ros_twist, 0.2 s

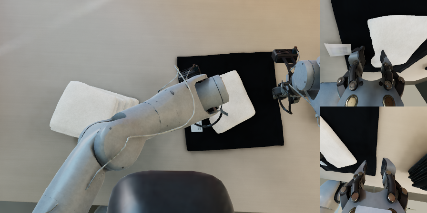R 452 -360 52, -1 9 -100, 12 -99 -9, 41. L 410 -132 21, 5 -11 -99, 42 -90 12, 40. Camera 189 7 1271, 17 1 -99, 5 -100 0

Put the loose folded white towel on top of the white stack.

right_twist: {linear: {x: 0.000, y: 0.000, z: 0.000}, angular: {x: 0.00, y: 0.00, z: 0.00}}
right_gripper: {position: 0.040}
left_twist: {linear: {x: 0.003, y: -0.006, z: 0.015}, angular: {x: 0.00, y: 0.00, z: 0.00}}
left_gripper: {position: 0.040}
